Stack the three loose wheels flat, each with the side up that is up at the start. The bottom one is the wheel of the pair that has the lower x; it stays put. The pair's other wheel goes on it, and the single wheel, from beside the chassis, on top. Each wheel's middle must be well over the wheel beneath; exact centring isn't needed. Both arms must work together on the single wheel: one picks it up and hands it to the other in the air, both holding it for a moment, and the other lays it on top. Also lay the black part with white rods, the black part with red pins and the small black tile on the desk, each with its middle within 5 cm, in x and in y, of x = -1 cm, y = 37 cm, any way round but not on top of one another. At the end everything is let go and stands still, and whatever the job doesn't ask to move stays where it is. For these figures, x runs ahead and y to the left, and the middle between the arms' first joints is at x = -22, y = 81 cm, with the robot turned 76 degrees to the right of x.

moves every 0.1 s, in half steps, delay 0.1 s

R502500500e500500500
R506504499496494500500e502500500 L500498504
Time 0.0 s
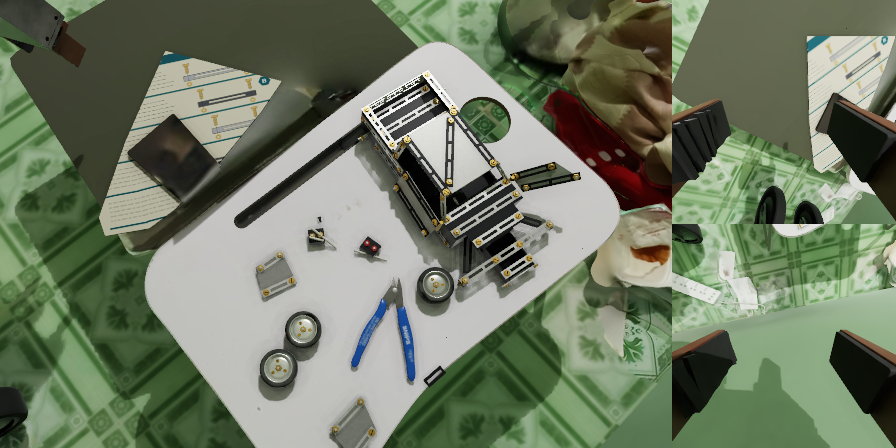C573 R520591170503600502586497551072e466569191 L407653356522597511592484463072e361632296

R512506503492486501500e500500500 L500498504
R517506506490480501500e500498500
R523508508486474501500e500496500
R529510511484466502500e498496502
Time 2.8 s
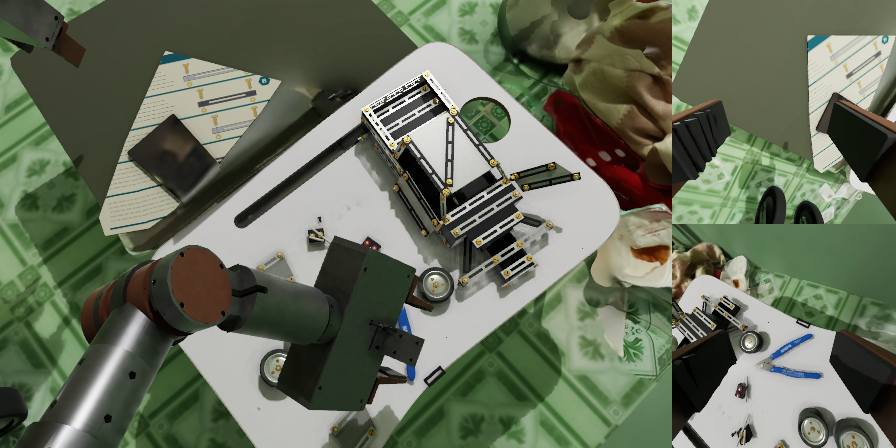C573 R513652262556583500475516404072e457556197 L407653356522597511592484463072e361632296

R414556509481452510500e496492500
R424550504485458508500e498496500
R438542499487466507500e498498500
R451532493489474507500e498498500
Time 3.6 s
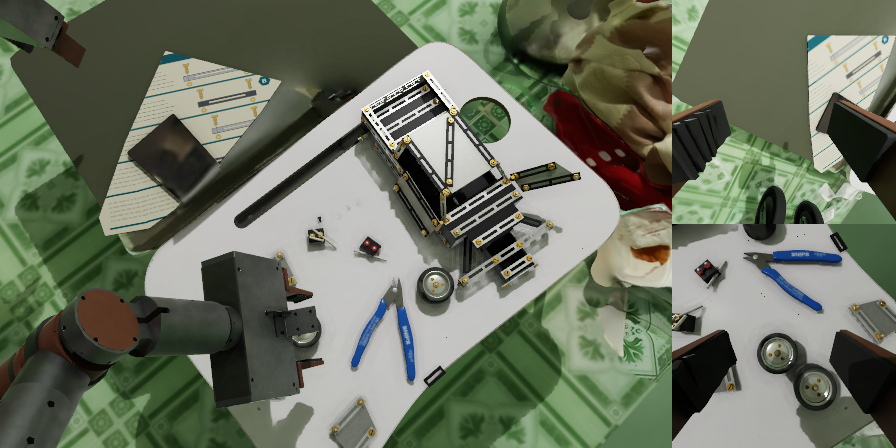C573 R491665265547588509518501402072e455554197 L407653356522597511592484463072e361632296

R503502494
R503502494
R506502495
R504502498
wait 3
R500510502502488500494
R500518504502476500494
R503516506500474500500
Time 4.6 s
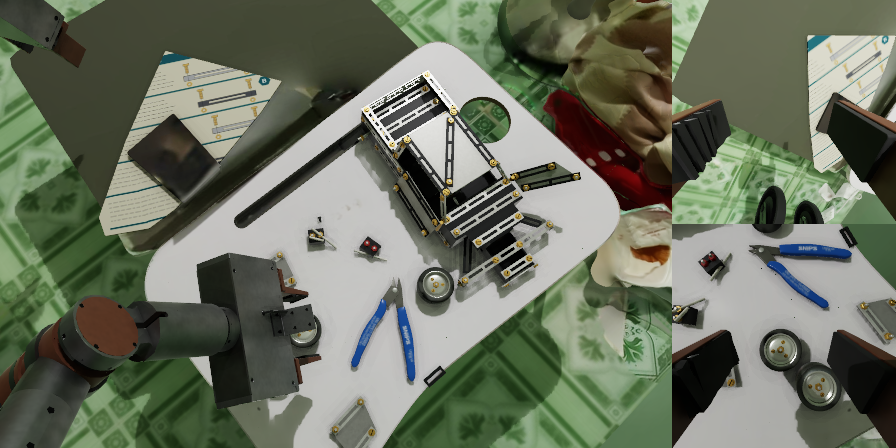C573 R489668265545588514527501404067e457554197 L407653356522597511592484463072e361632296

R501520506500472500500
R500520504500472500500e533510484
R502520502498474498500e536514482
R502524502500486500500
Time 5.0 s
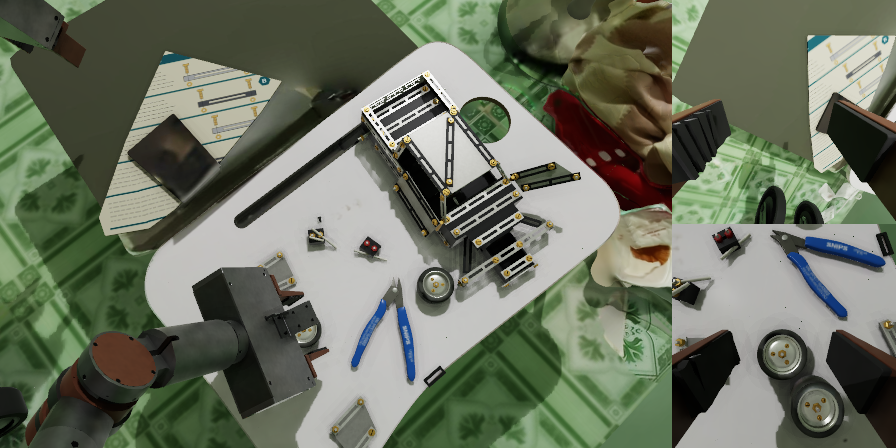C573 R491671267542588523547500412067e461554195 L407653356522597511592484463072e361632296

R502526498
R500518498
R500514498
R500514500
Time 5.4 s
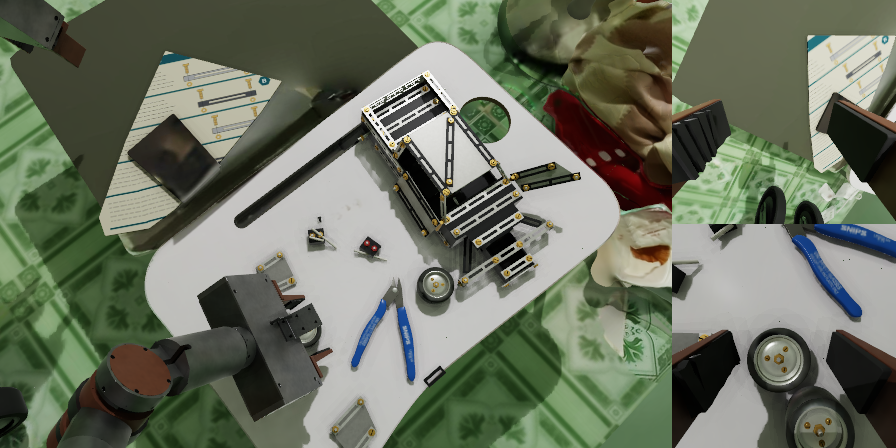C573 R491675266541588523547501412067e463558194 L407653356522597511592484463072e361632296

R500508500500500500473e510516495
R500502500500500500473e512510495
R496502500500500500492
R500500500500500500493
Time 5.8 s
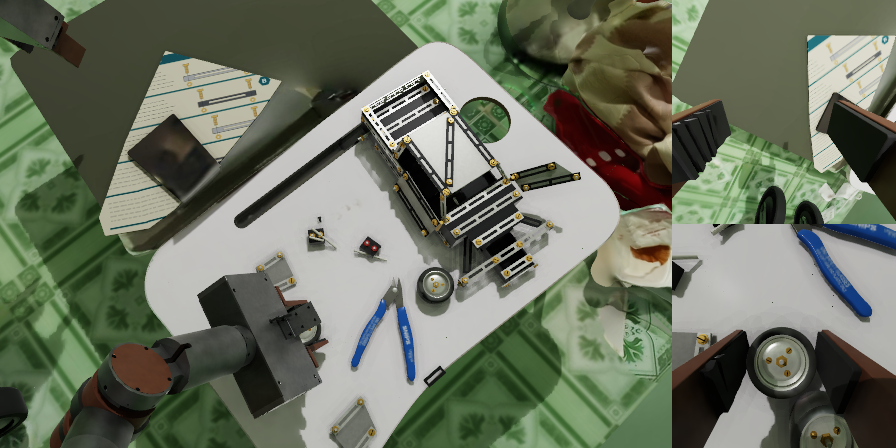C573 R491676267541588524548501412047e464559193 L407653356522597511592484463072e361632296

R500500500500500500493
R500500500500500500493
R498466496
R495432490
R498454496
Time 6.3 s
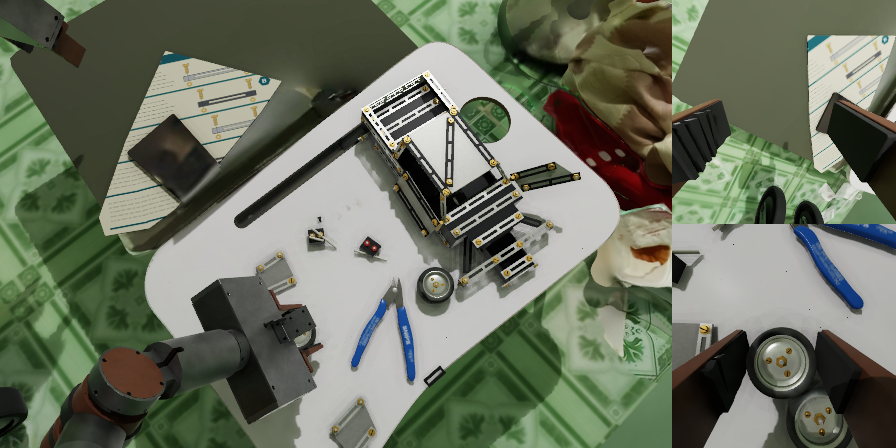C573 R489670266541588524548501412046e464556193 L407653356522597511592484463072e361632296

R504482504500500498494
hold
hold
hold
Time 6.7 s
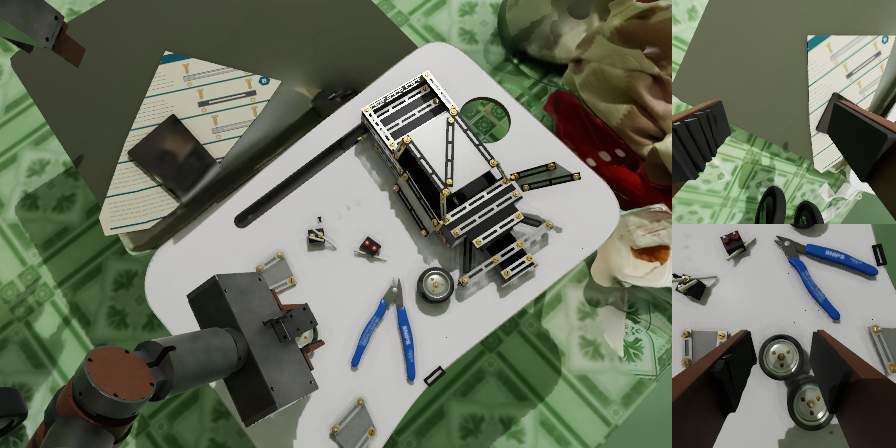C573 R490668265542588523548500412041e465551192 L407653356522597511592484463072e361632296

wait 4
R498508500500490500525
R494516501500482500525
R494518499500480500507
R498518498500480500500
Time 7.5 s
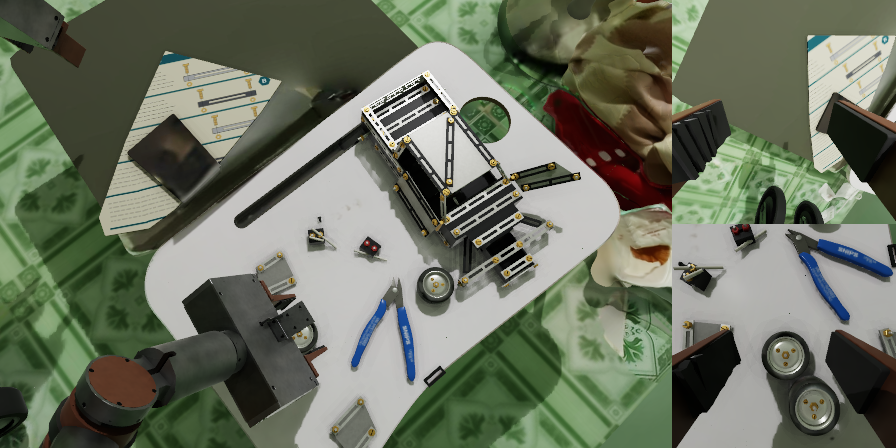C573 R488671266538588529559501419066e467552192 L407653356522597511592484463072e361632296

R500518498500490500500e519518490
R502516498e515524490
R500518498
R498518500
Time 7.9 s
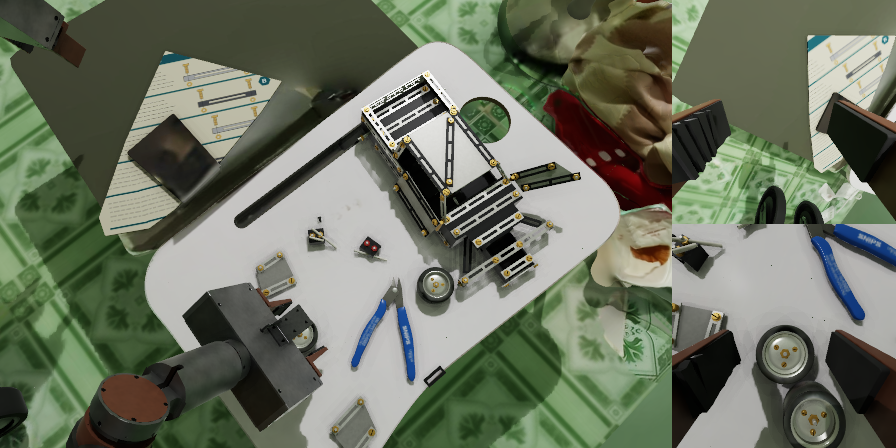C573 R488674266537588530561501421066e469555190 L407653356522597511592484463072e361632296

R498516500
R498514500
R500508500500500500474e508514495
R500502498500500500474e509510493
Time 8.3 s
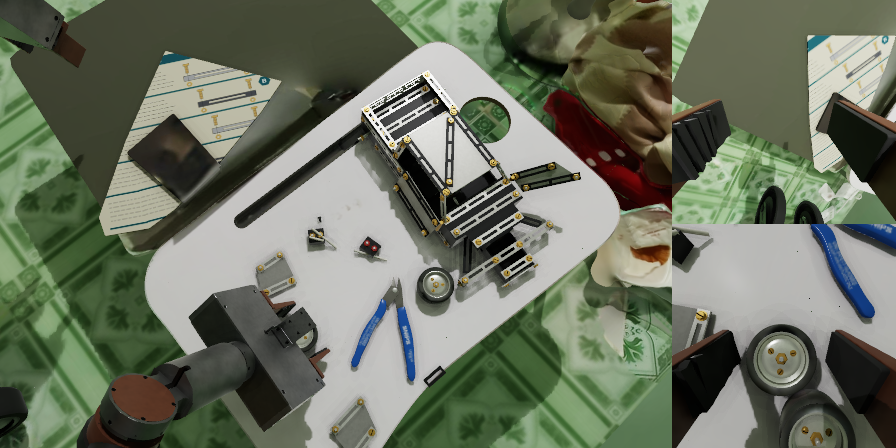C573 R489677266538588530561500421048e469558190 L407653356522597511592484463072e361632296

R496500500500500502492
R500502500500500500493
R500500500500500500493
R500500500500500500493
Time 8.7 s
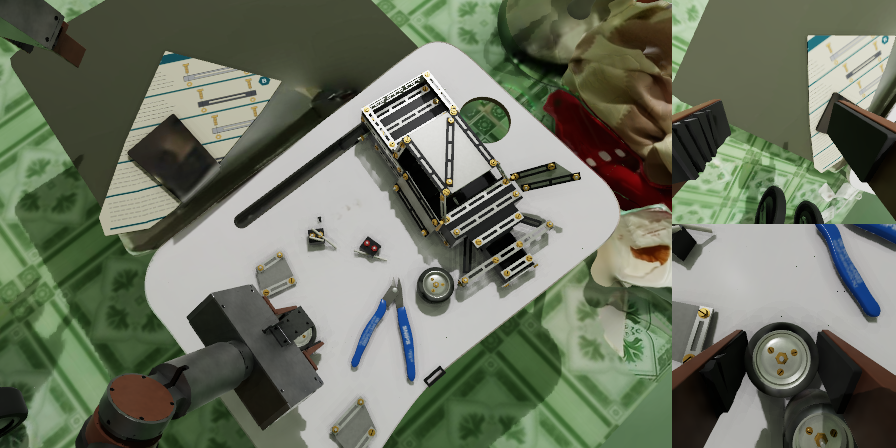C573 R488677266537588530561501421047e470556190 L407653356522597511592484463072e361632296

R498466496
R493432491
R498454496
R502488500
hold
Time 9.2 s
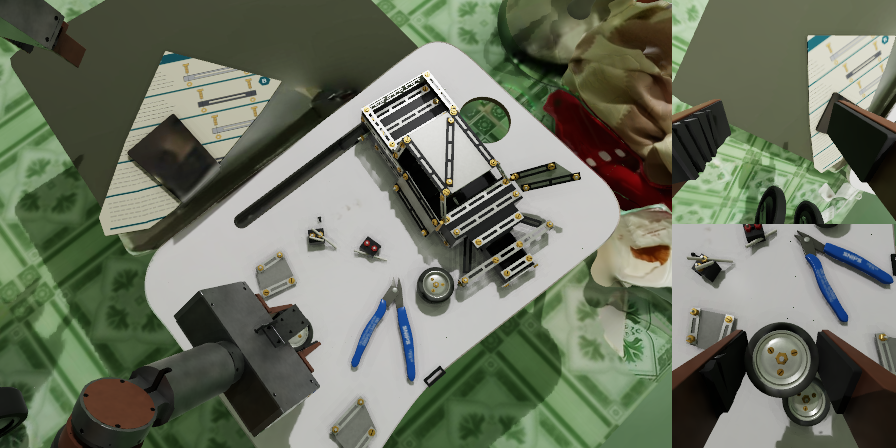C573 R488668265538588530561501421047e471550189 L407653356522597511592484463072e361632296

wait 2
R495500490
R490500479
R489500475
R490498477
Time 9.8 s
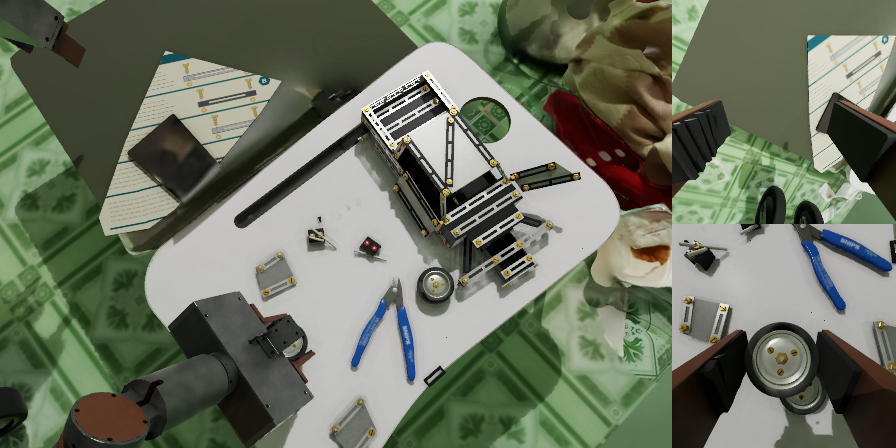C573 R486669261537588530561501421047e472549188 L407653356522597511592484463072e361632296

R490500477
R490500477e517500488
R492504481e519506488
R490510485
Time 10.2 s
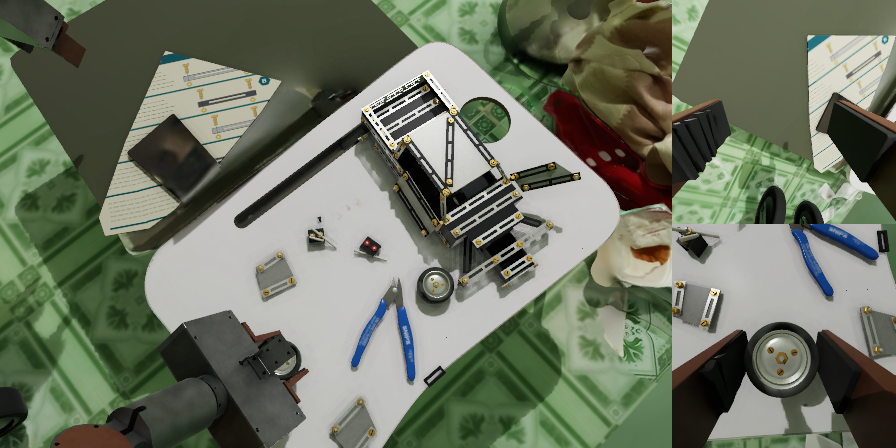C573 R484669256537588530561501421047e474547187 L407653356522597511592484463072e361632296

R490510485
R493508487
R497510492
R500514498
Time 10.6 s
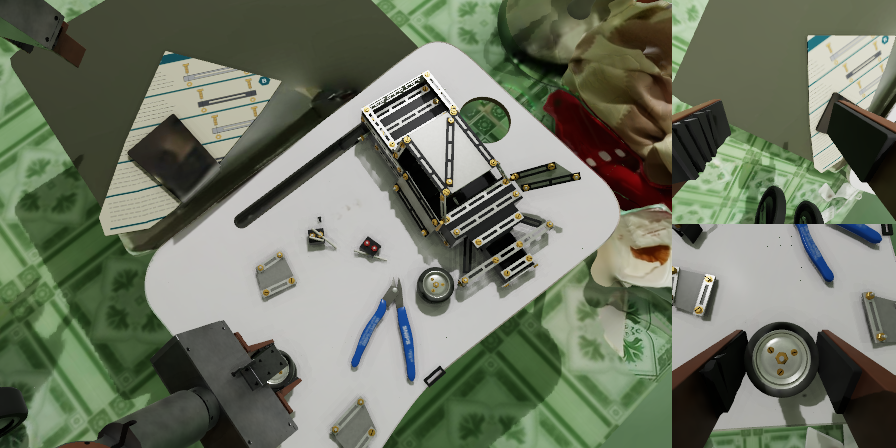C573 R482671254537588530561501421047e475548186 L407653356522597511592484463072e361632296

R500508500500500500517
R500502500500500500517e508508495
R500500500500500500505e508506495
hold
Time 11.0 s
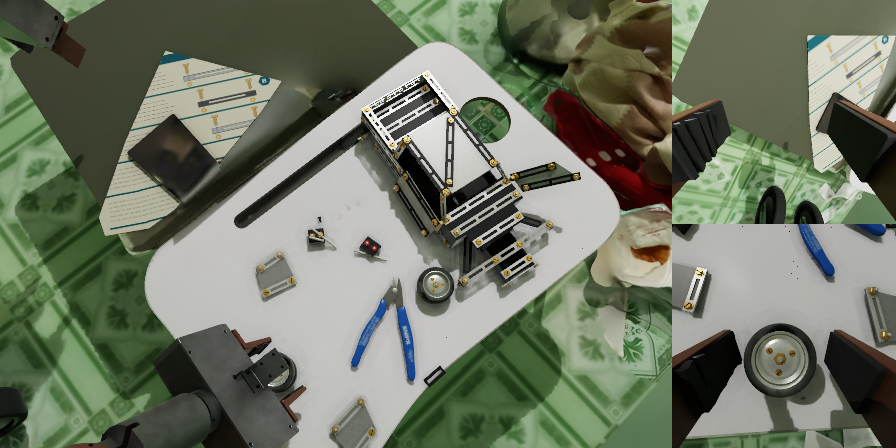C573 R482672254537588530561501421064e476549185 L407653356522597511592484463072e361632296

hold
hold
R500476500
R500452500
R500442502500500500486
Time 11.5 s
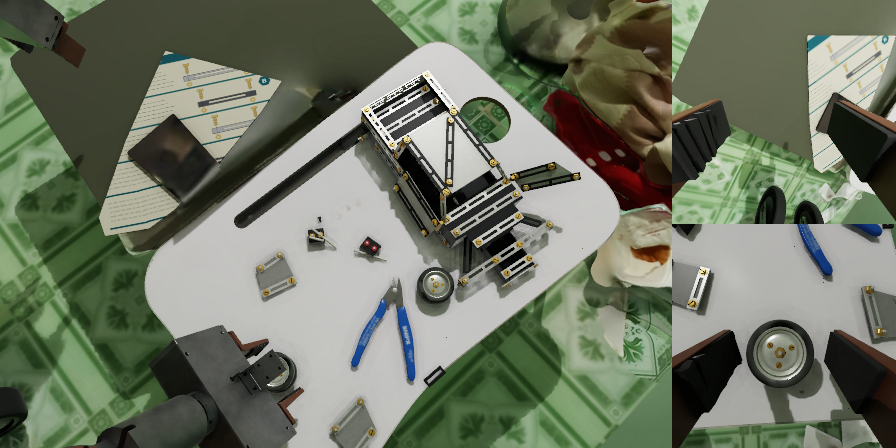C573 R482668253537588529561500421064e476546185 L407653356522597511592484463072e361632296

R502440500500500500486
R502464502500500500495
R502490502
hold
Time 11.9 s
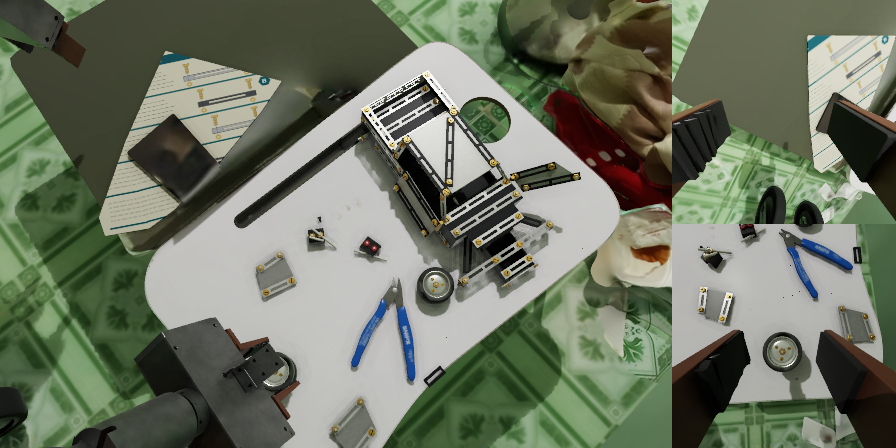C573 R482659254537588529561501421050e477540183 L407653356522597511592484463072e361632296

hold
R520508502e504506498
R575530504e515524490
R637548504500502500500e528542483
R681552499504504496500e534556476
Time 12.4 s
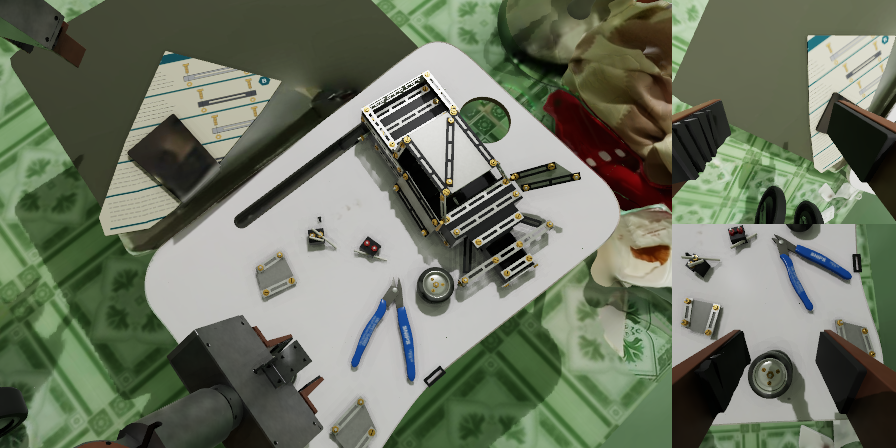C573 R498665255537588530562501421050e480544181 L407653356522597511592484463072e361632296

R692540492505502491500e532558475
R665528485505498491500e526550477
R609512488505498493500e516530484
R544504493e507512493
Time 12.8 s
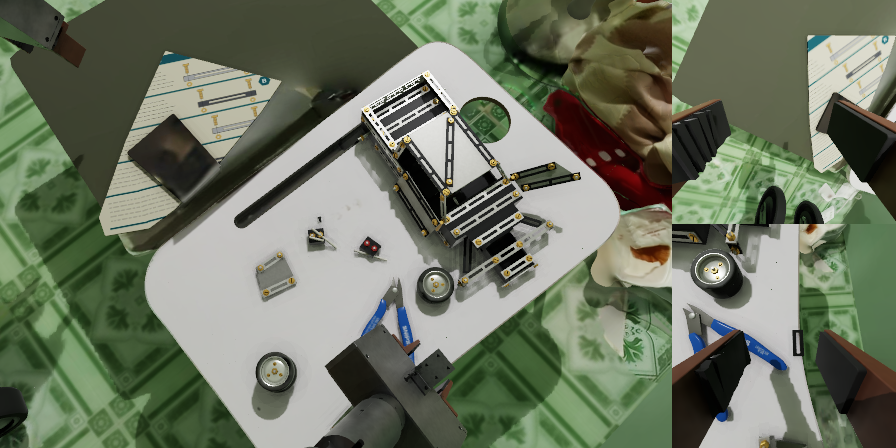C573 R533671253542585533562500421050e485553177 L407653356522597511592484463072e361632296

R506502497
hold
hold
hold
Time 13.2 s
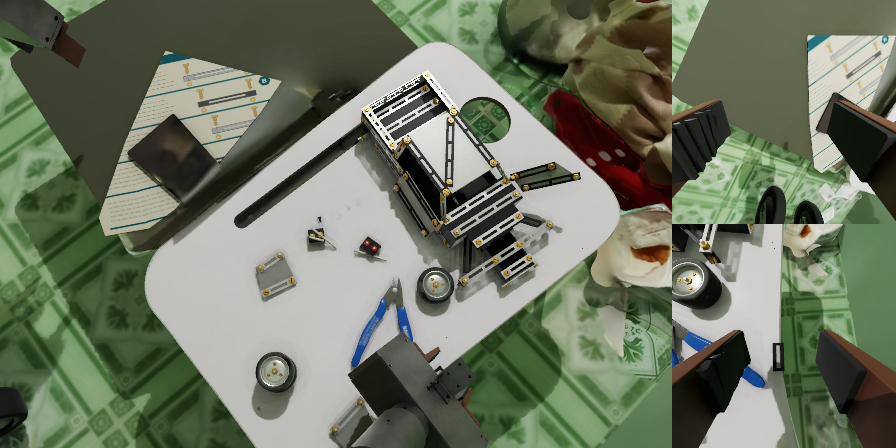C573 R533672253542585533562500421050e486556177 L407653356522597511592484463072e361632296

hold
R503510506e496514502
R505528514e493538507
R503530512e491542507
R500516504e496520502
R498506500
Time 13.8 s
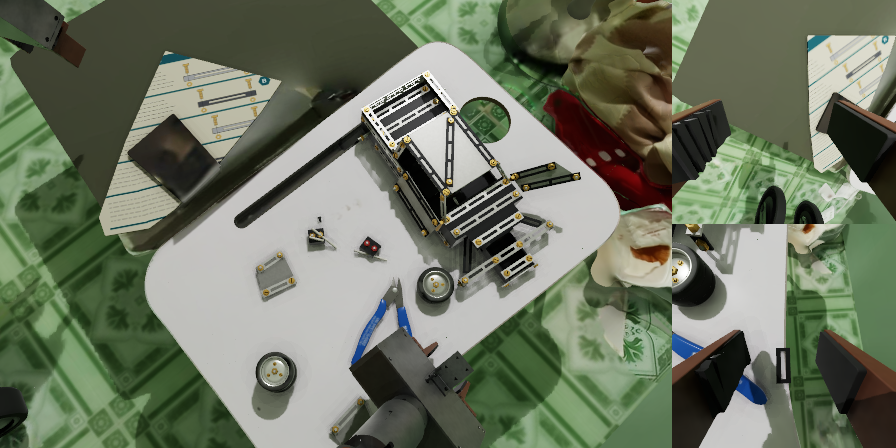C573 R533676254541585533562501421050e485560178 L407653356522597511592484463072e361632296

hold
hold
hold
R502502500500500500481
R502502500500500500481
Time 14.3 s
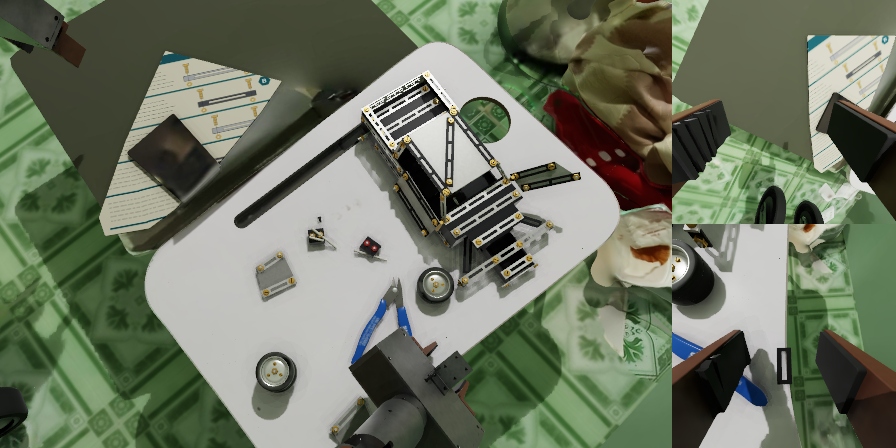C573 R534676254542585533562500421035e485561178 L407653356522597511592484463072e361632296

R498502500500500500494
R500504500
R502504500
R500504500
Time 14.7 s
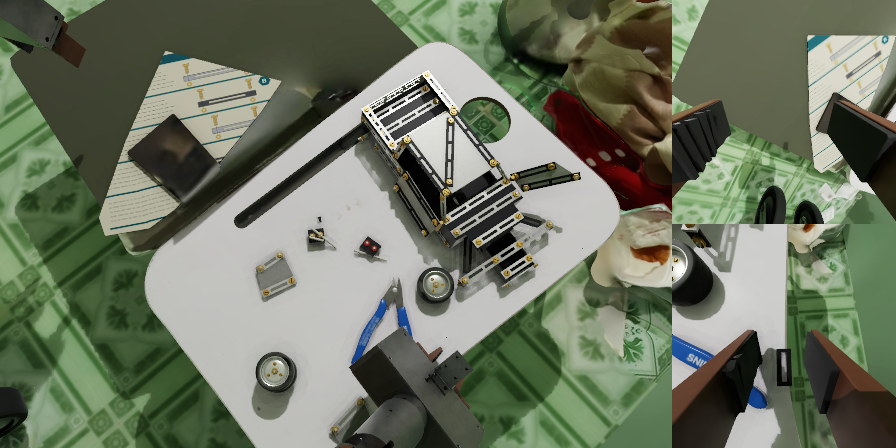C573 R534677254542585533562500421032e485561178 L407653356522597511592484463072e361632296

R500504500
R500504500
R500504500
R500504500
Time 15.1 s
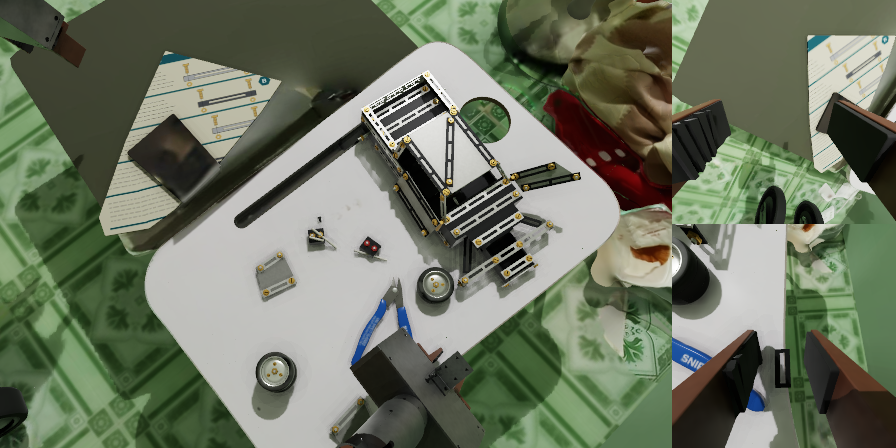C573 R534677254542585533562500421032e484562178 L407653356522597511592484463072e361632296

R500500500
hold
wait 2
R500502500500500500475
R500500500500500500475
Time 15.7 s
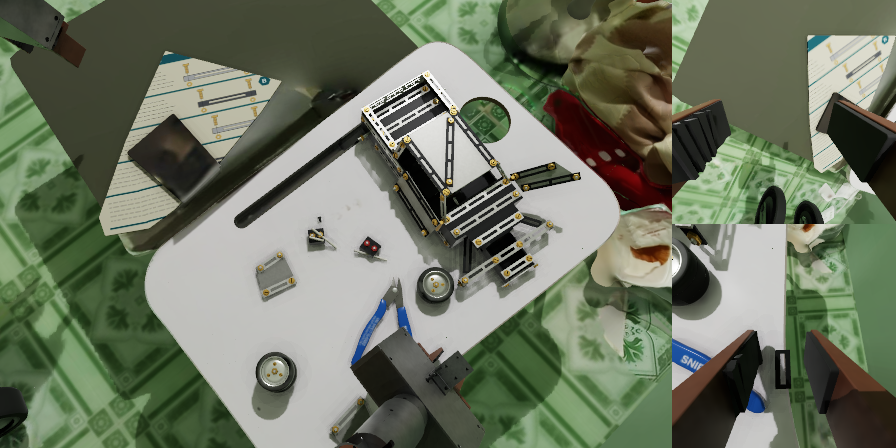C573 R534677255542585533562500421016e484562178 L407653356522597511592484463072e361632296

R500500500500500500492
R502500500500500500492
R500500500500500500492
R493454495
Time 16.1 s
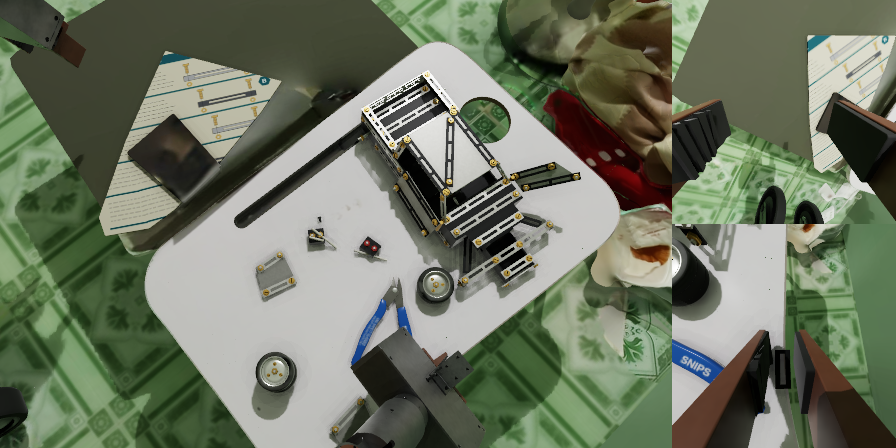C573 R534677254542585533562500421016e485559177 L407653356522597511592484463072e361632296

R487410487
R495438490
R508478499
hold
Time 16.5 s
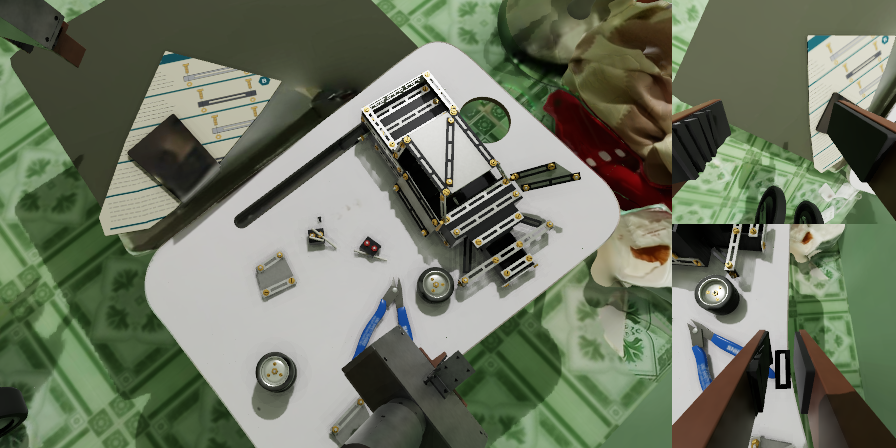C573 R531666254541585534562501422016e485550177 L407653356522597511592484463072e361632296

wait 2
R462506524498486500490e493504509
R366518581496450500490e473512527
R258526626496414502490e451520547
R194522627500398502490e437524555
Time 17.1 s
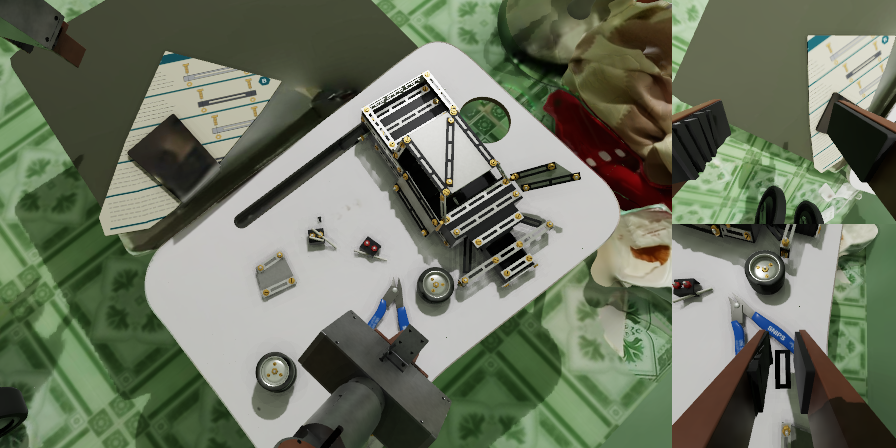C573 R496670272523585547591499458016e479552182 L407653356522597511592484463072e361632296

R207510597504406502490e441520546
R300502553504438502490e459514530
R419500517502478502490e483506512
R488500501
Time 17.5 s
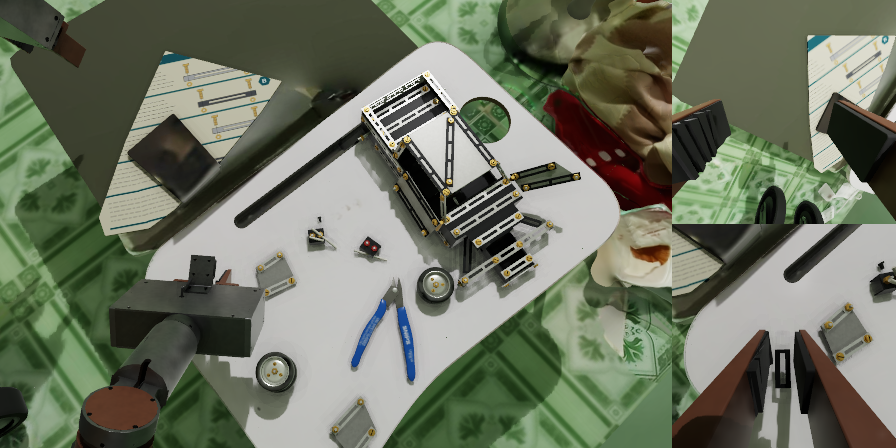C573 R460671282502585553600501495016e472555188 L407653356522597511592484463072e361632296

hold
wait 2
R500510500
R500520500
R500526500
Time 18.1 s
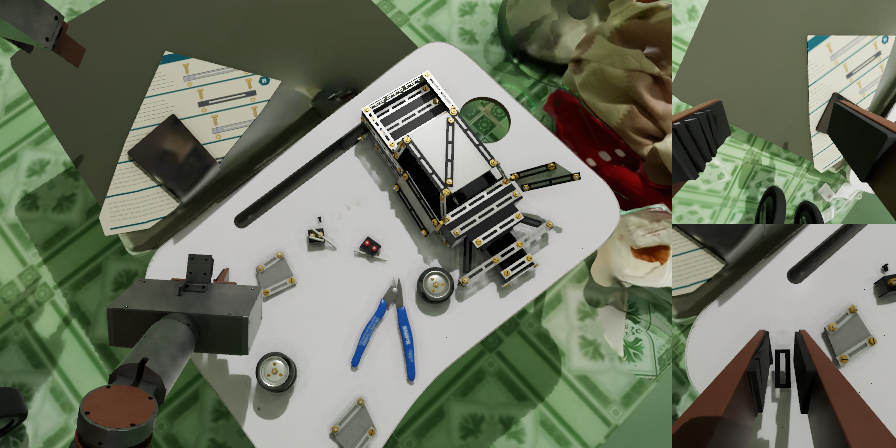C573 R461672282503584553600500494016e472556189 L407653356522597511592484463072e361632296

R498526500
R498520500
R500514498
R500506498500500500514
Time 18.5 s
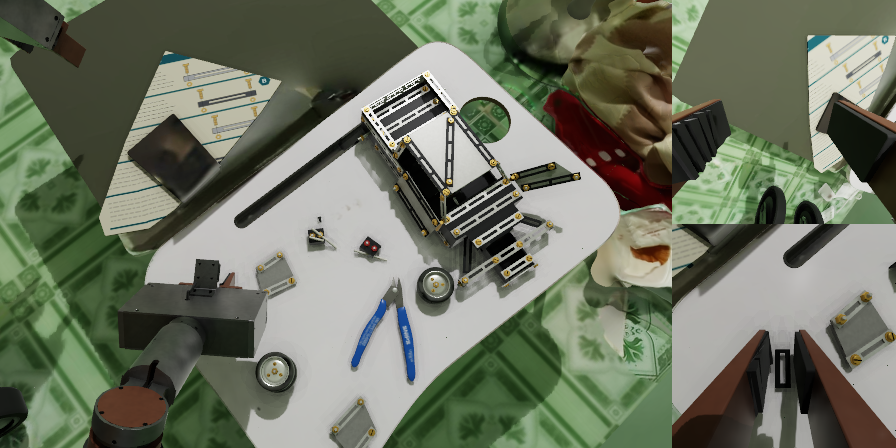C573 R461677282503585553600500494020e472560188 L407653356522597511592484463072e361632296

R500502500500500500514
R500502500500500500505
hold
hold
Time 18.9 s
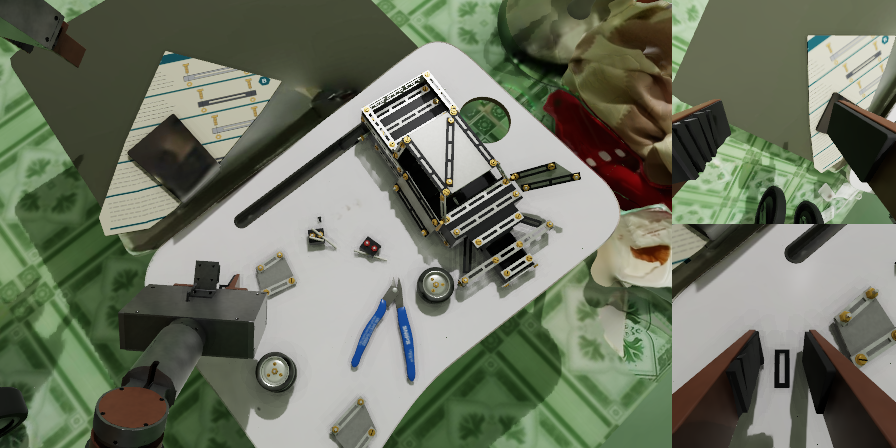C573 R461677282503585553600500494030e472559188 L407653356522597511592484463072e361632296

hold
R500472500
R500444500
R500430502500500500533
R504422504500500498533e511438491
R502454504500500498513e513470491
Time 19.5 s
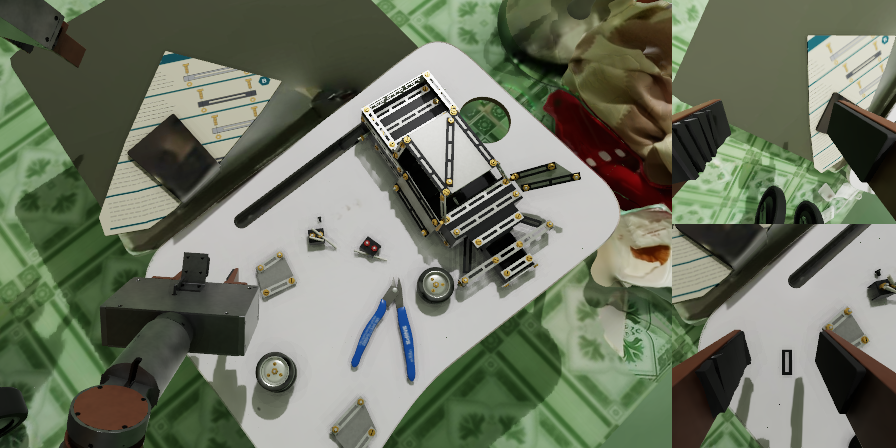C573 R461663282503585553600500494063e472551188 L407653356522597511592484463072e361632296

R500488502
hold
hold
hold
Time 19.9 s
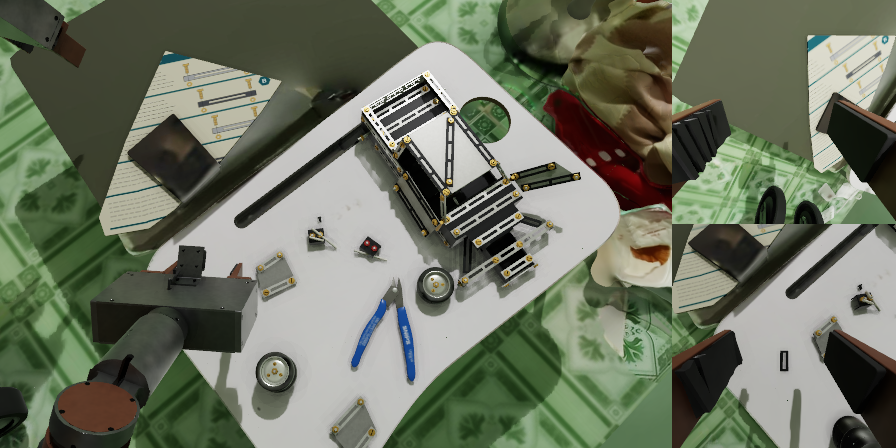C573 R461662282503585553600500494063e474550187 L407653356522597511592484463072e361632296

hold
R513500507502504500500e502506498
R551500523508516497500e508522495
R601502538514532497500e513540493
R645504537517546494500e517556488
R678506525519554492500e518566484
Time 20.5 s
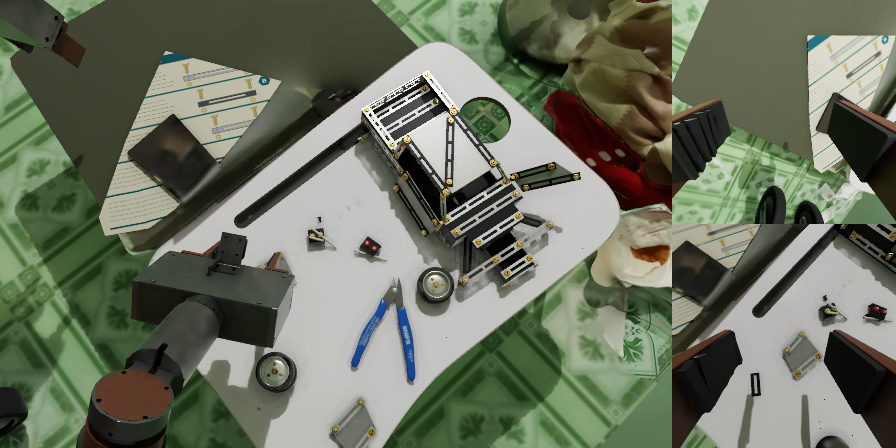C573 R486662290522578559594499466063e476558185 L407653356522597511592484463072e361632296

R692508506521556490500e516570482
R691510480521556490500e514568480
R671510464517548490500e512560481
R632510458513538491500e506548483
